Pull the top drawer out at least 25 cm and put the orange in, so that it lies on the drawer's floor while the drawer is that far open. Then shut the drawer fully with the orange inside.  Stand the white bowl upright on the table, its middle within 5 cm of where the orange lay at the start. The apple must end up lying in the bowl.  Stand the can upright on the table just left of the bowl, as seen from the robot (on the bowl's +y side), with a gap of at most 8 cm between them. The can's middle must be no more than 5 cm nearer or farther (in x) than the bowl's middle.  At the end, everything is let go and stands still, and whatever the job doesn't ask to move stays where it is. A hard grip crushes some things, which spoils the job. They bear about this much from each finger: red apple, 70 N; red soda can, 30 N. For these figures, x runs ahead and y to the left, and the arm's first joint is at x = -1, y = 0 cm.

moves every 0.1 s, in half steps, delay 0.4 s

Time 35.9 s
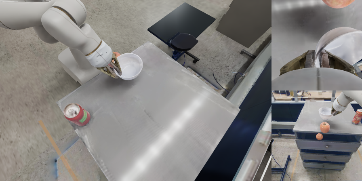C563 R486616329548586487429530437004e377573395

R546516547500492500497
R537522537499494499497
R529522531
R518510519500496500497
R511512512
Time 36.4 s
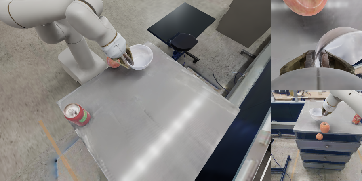C563 R498618342549586491434531432004e382573396

R510520507
R508524506
R504520504
R503516503
R501514501
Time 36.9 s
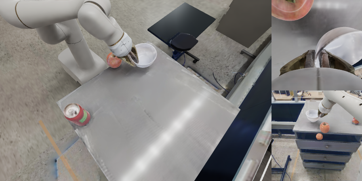C563 R503622347550586492436530429004e384573396

R503514500
R503514500500498500497
R503514500
R500510500
R500506500
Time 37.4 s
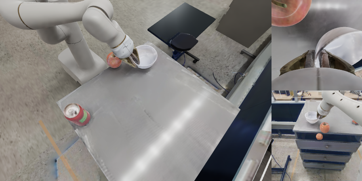C563 R504626348550586492436530429004e384573396

hold
hold
hold
R500502497500500500539
R499500499500500500539
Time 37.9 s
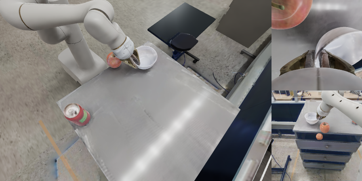C563 R504627348550586493437530429004e384573395

R490488501500500500529
R483474502500500500509
R472454505
R466440504
R453446511494498505540
R443460518488496508540
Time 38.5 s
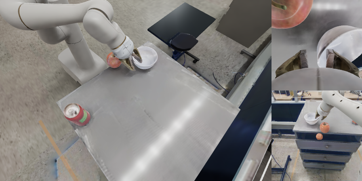C563 R503625348550586493437531429041e382572396

R437476526484496512540
R432484530483494514538
R434488532483494514526
R438490528485494511511
R450492525487496509500
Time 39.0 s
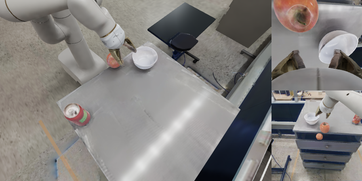C563 R491616352545588488437522426086e375568401

R458494520488498508500
R467496517493498504500
R471498513496498504500
R476498509496498504500
R483500508
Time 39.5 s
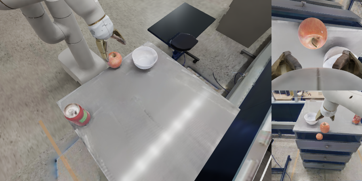C563 R477615358537590478439506421112e364563409

R486500505497500503500
R487500504
R487500507497498503500
R487500507
R488498505
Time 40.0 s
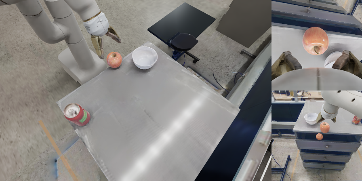C563 R472615361535591476439502421112e360561412

R491500503
R496500501
hold
hold
hold
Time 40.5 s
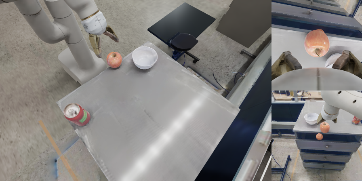C563 R470615362534591475440501420112e358561413

R503516497
R510532493
R513548488499500501500
R516558485
R515552486
R512544489
R509530492
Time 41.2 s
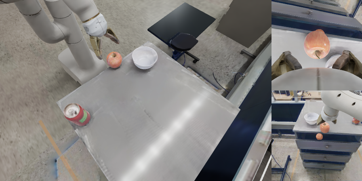C563 R472619361535590474440500420112e359561413

R506524495
R504512496500500503460
R501508499500500503460
R503502500500500500460
R501502499500500500460
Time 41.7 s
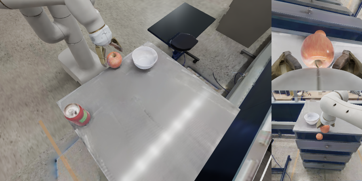C563 R474628358534590474440500420112e361562410

R501502499500500500460
R500502500500500500460
R500502500500500500460
R500488500
R500474500
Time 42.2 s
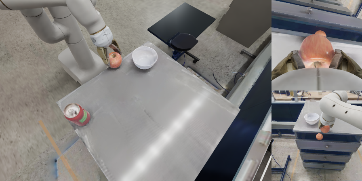C563 R475629358534591474440500420077e362563410

R500456500
R501446501
R503462503
R503482503
R501492501
